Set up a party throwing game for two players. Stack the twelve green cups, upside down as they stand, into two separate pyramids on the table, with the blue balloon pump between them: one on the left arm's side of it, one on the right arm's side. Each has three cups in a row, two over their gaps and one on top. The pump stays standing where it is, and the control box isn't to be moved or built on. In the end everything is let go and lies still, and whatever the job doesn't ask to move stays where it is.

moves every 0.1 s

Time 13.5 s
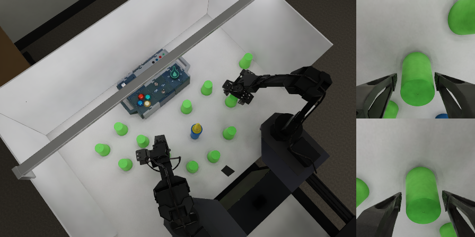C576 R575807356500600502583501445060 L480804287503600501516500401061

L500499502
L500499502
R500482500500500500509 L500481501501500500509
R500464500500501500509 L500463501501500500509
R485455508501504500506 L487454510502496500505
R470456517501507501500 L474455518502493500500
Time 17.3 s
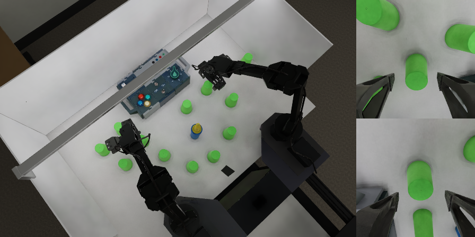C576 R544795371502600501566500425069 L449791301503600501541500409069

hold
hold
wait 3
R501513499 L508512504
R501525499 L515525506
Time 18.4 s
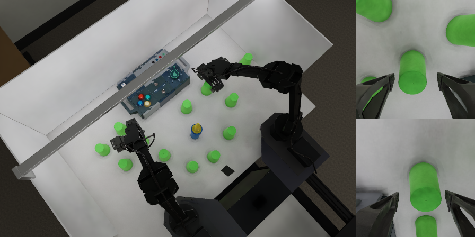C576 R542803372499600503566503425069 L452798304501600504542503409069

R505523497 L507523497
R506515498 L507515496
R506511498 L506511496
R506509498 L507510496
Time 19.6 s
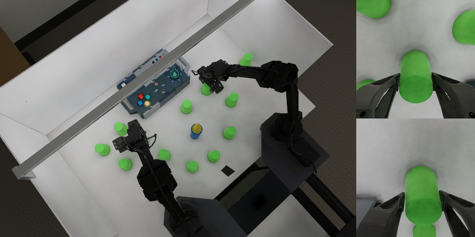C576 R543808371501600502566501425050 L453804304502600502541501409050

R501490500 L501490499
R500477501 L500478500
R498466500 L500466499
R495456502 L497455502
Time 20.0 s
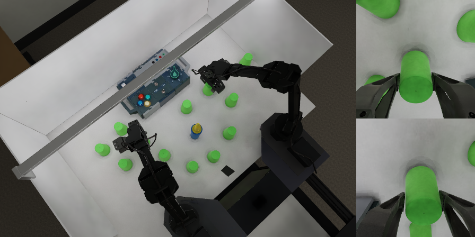C576 R545805369504600500566498425050 L455800302504600499541497409050

R493466503502500503490 L496465505504500501490
R493478503502500503490 L495478506504500501490
R493487504502500503490 L495487506503500502490
R492488504502500503490 L494490506503500502490
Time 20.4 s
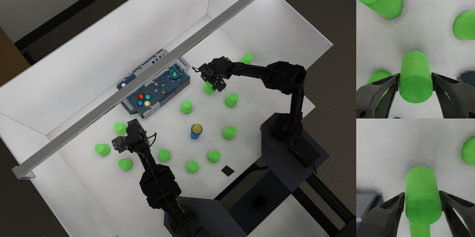C576 R545799369504600500566497425050 L455794302504600500541498409050

R492488504502500503490 L494490506503500502490
R492488504502500503490 L494490506503500502490
R494491503 L495491505
R496495502 L496495502
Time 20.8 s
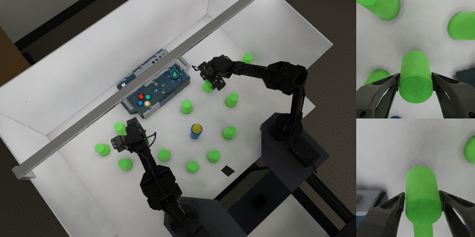C576 R544797371502600501566500425050 L454792303503600502541500409050

R498497501 L498498501
R499499500
hold
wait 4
R504499485 L500500487
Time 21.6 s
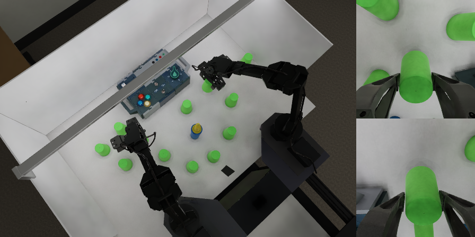C576 R543796370501600501566500425050 L454791303502600502541501409050

R508499471 L501501474
R509501470 L502502472
R513504467 L506505469
R519505465 L509506465
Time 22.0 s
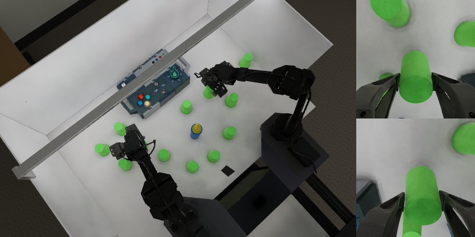C576 R545795360500600502566502425050 L454791294501600503542502409050

R521504460 L511507460
R516505472 L508506471
R519506474 L512508473
R525508471 L519510469
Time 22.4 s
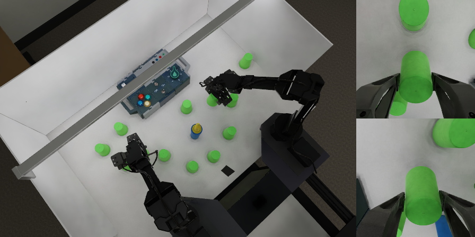C576 R550795350499600502566502425050 L456791285501600504542503409050

R529509465 L522512464
R522509475 L516510474
R524515484 L517515481
R526520490 L519519486
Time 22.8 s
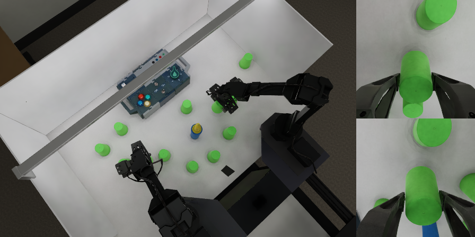C576 R556796342499600502566502425050 L460794278501600504542503409050

R527521491499501497490 L521521488498501498490
R525519492499501497490 L521519490497501498490
R520516493499501497490 L517515490497500498490
R515516497499501497490 L514516492497500498490
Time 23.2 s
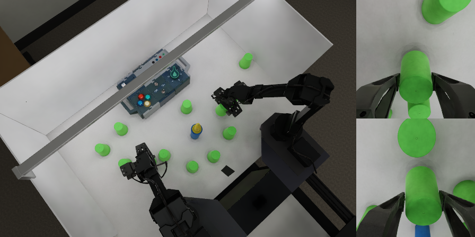C576 R561800340499600502566503425050 L464796277500600505541504409050

R512516500499501497490 L511517494497500498490
R512517501499501496490 L511518494496500498490
R513518501499501496490 L510517494496500497490
R514518501498501496490 L510516494497501497490
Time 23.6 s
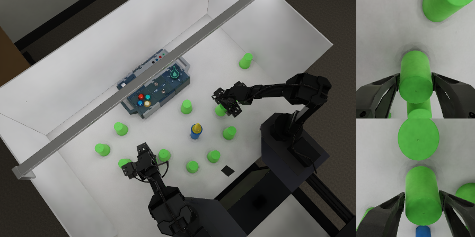C576 R561803341498600503567504425050 L465799277500600505542504409050

R514518501498501496490 L510516495497501498490
R514517501498501496490 L509516495497501498490
R513514499498501496490 L510513493496501498490
R513512499498501496490 L509511492496500498490
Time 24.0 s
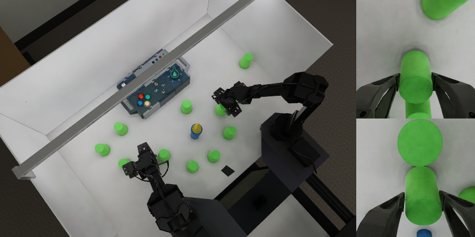C576 R561805342497600503566504425050 L465801278500600505542504409050

R512510498498501496490 L509510492497500497490
R512510498498501496490 L509509492497500497490
R512510498498500496490 L509509492497501497490
R512510498498501496490 L508509491496501498490
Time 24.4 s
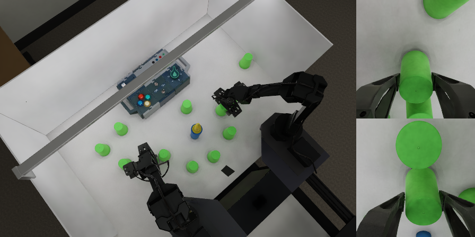C576 R562806342498600503566503425050 L466802278501600504542504409050

R509506498499501497490 L507507493497501498490
R506504498 L504504496
R503502499 L502502498
L502501499
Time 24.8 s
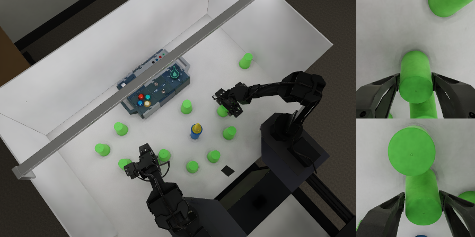C576 R564807341501600502566501425050 L467803276502600502541501409050

hold
hold
L501501499
hold
hold
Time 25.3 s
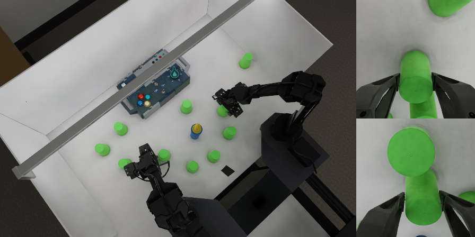C576 R564807341501600502566501425050 L467803276502600502541501409050

R500500500500500500514 L500501500500500500514
R499500500500500500512 L500501500500500500512
R500500500500500500509 L501501500500500500509
hold
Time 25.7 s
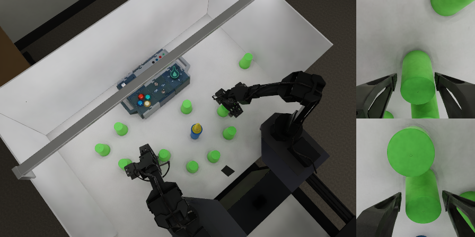C576 R564807341501600502566501425061 L467804276503600502541500409061

hold
hold
R500482500500500500509 L499481500500500500509
R500463500500499500509 L499462501501500501509
R501456489500492501505 L483454501501496501505
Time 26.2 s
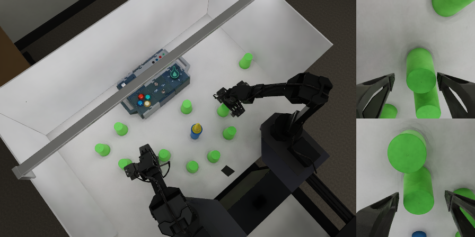C576 R566803341503600501566499424068 L468799275503600501541499409069

R499457480500485502500 L467455503502492501500
R500469471500482502500 L456467501501490501500
R503479466500483501500 L453476500501490501500
R505487467500485500500 L456483501502492501500
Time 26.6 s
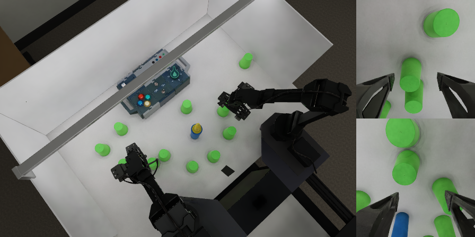C576 R567791332501600502579500438069 L455787274503600501550499413069

R506490468500486500500 L456487500501493501500
R506492467500485500500 L455490500501492501500
R505493468500485501500 L456491499501492501500
R505499470500486500500 L460496500501493501500
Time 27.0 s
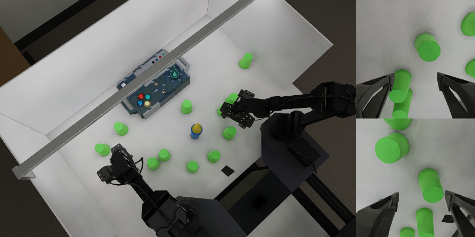C576 R569788322501600502588500452069 L442785273503600502557499418069

R504503475500488500500 L466500500501494501500
R503505479500490500500 L472502501501495502500
R502504483500492501500 L475501501501496502500
R501503488500494501500 L480499502501497502500
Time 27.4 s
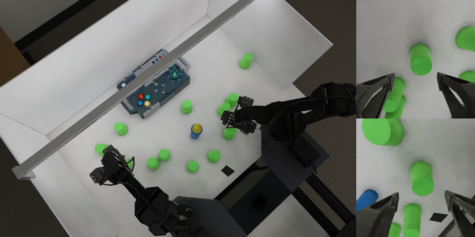C576 R570790316501600502593500463069 L435787272503600501561499421069

R501505493500496501500 L485501502501498502500
R500507496 L489503502
R500509498500498500500 L490504501
R499509498 L491504501501498502500
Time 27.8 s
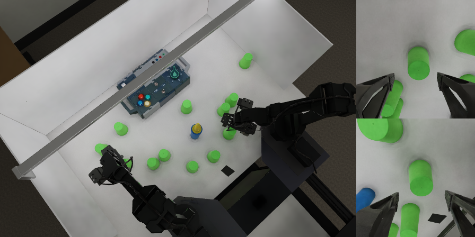C576 R570792315500600502593501464069 L433789272503600501562499421069

R500509498500497499500 L491504501501498502500
R500509498500496500500 L492505501
R500507498500497500500 L493503500
R499503499 L494500499
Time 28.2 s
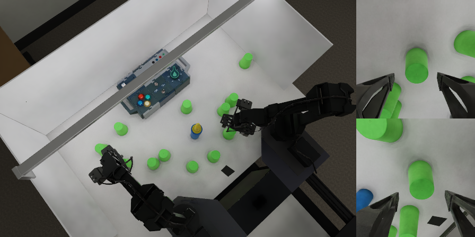C576 R570794314500600501594501466069 L432791273503600502562500421069

R500502499 L494498499
L495498499
L495498499
L495498499
L496498500
L496498500
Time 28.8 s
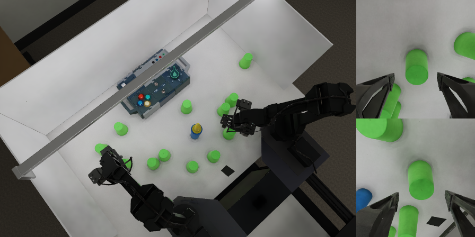C576 R570795314500600501594500467069 L432791272502600502562500422069

L497498501
L498499501
L498499502
hold
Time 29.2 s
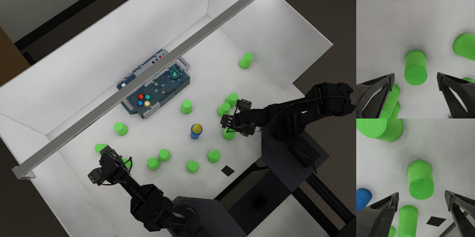C576 R570795314500600501594500467069 L431791272502600502563500422069

hold
hold
hold
R500511500 L504512502
R500522499 L508525505
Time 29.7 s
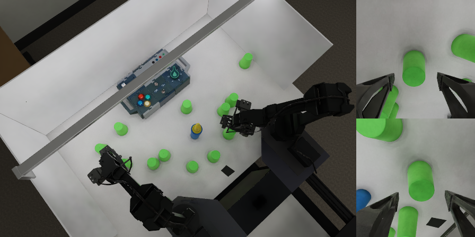C576 R570797314500600501595500467069 L430792273501600503563502423069

R500529500 L511532505
R499531500 L513535504
R500523501 L510526502
R500515500 L508518499
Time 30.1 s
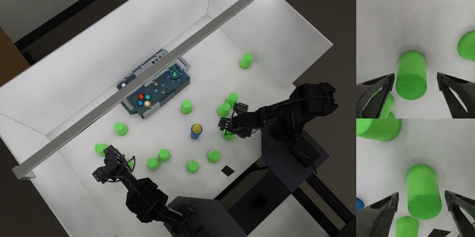C576 R570806314500600501595501468069 L432801275500600503563502423069

R501507501 L507510498
R500503501 L507506498
L507504498
L508504497
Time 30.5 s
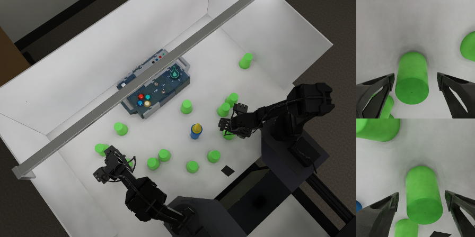C576 R570808314500600501595501468069 L432804274501600503563502423069

L506502499
R500500501501501500460 L504501499500500499460
R501500500501501500460 L502500500500500500460
R500500500500501500460 L500500500500499500460
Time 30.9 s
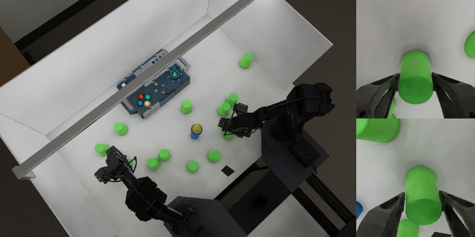C576 R570808314500600502595501468050 L433804274502600502563501422051

R500500500500500500460 L500499500500499500460
R500500500500500500460 L500500500500500500460
R500500500500500500460 L500500500500500500460
R500488499 L499487500
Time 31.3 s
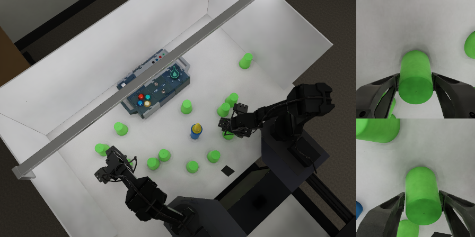C576 R570807314500600502595501467050 L434804274502600502563500423051

R499477499 L498475500
R497467501 L499464501
R494462502 L499458502
R492472501 L496469503
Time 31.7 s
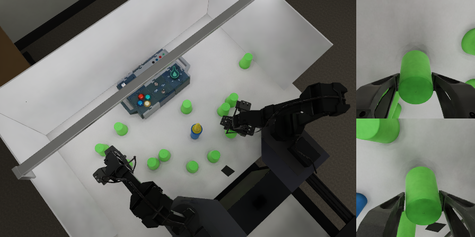C576 R571798314502600502594499467050 L435795273503600501563499423051

R493485501 L495482504
R493494500 L495491504
R493495501 L494492505
R493496501 L495493504
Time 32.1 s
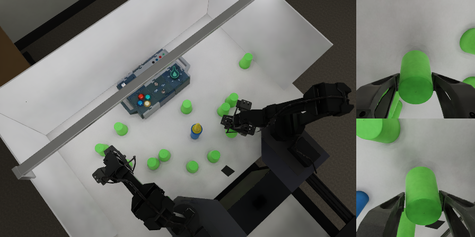C576 R571796314502600502594499467050 L435793273503600501563499423051

R493496501 L494493505
R494497501 L496495504
R496498500 L497497502
R498499500 L499498502
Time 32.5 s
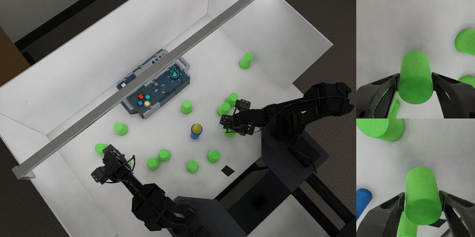C576 R570795314500600502595500468050 L434792274502600502563501423051

hold
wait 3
R490502509 L511503493
R479504518 L523506487
R473507526 L532511480
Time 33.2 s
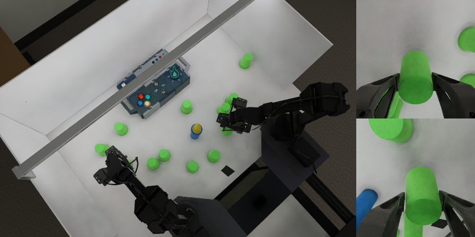C576 R566795317500600502595501469050 L436791272501600503563502423051

R471509528 L536514478
R475509525 L533515479
R481512521 L529517484
R486514518 L524519488
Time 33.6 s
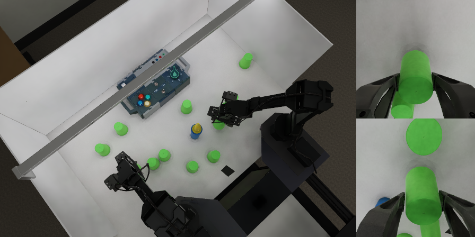C576 R556799326500600502595500468050 L447795267500600504563503423051

R490514515 L520519491
R491512512 L517516492
R495508509 L513513492
R497507506 L511514493
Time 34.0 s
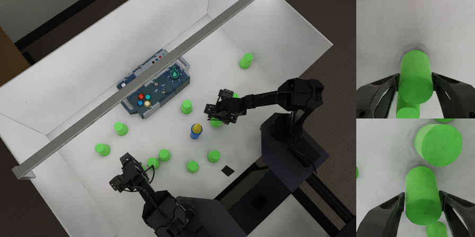C576 R554803329500600502595500468050 L450798266500600504563504423051

R500508505 L509515495
R501509504 L509516495498500497490
R502509504 L508516495498500497490
R502509504 L508516494497500497490
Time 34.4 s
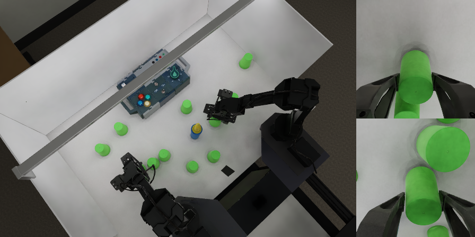C576 R553805330500600502595501468050 L451801267500600505564504423051

R503510504 L509516494497500497490
R503507503 L508513494497500498490
R504504502 L508510494
R504502501 L507509493498500498490
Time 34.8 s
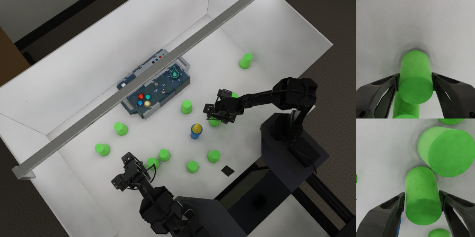C576 R553807331500600502595501468050 L451802268499600505564504423051

R503502501 L508509492498500497490
R504502500 L508509492498500497490
R503501500 L508509492497501497490
R503501500 L505506494
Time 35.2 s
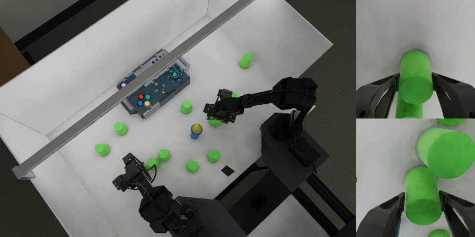C576 R553807331500600502595501468050 L453804267501600504564502423051

R503501500 L503503496
L502503497
L501502497
L502502497
L502502497
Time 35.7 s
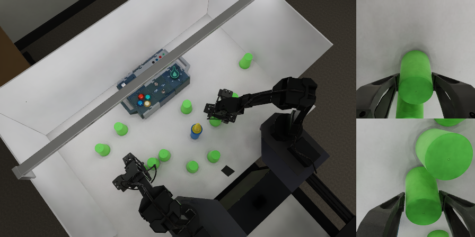C576 R554807331500600502595500468050 L453804267501600504563502423051

R500500500500500500514 L502502497499500500514
R500500500500500500512 L502502497499500500511
R499500500500500500509 L501502498499500499509
hold
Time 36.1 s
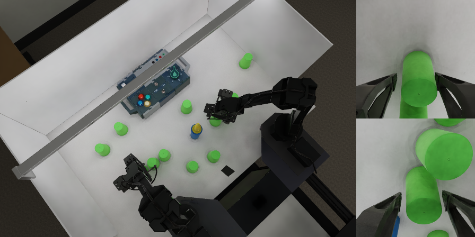C576 R554807331500600502595500468060 L454805266502600502563500422061

L498499502
L498498502
R500481499500500500509 L497478503501500501509
R500463500500500501509 L497458503501499501509
R501459490500498502506 L485456509502500501505
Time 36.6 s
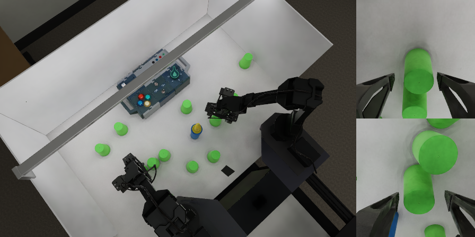C576 R555801331502600502595499468068 L453798266503600502563499422069

R503466480500496502500 L474466516
R505472471500494502500 L467474518
R505483478500496501500 L476483512
R505489475500496500500 L475489513
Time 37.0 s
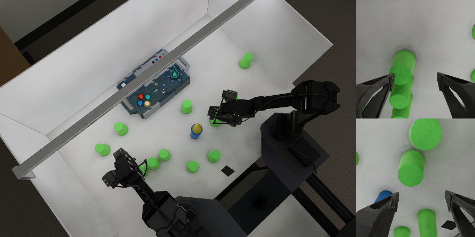C576 R557793324500600502596501473069 L445790270502600503563500423069

R504491470500496500500 L469490518
R505490462500494500500 L462489521
R503492472500495500500 L472492514
R501493472500496500500 L472492515
